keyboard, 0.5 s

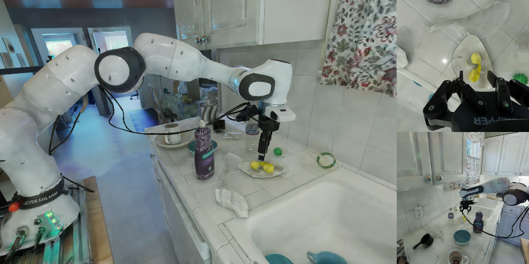R 220 395 661, -10 99 3, 46 2 89, 60. Camera 476, -3 39 92, 100 8 0

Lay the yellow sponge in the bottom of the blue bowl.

> r1 s1
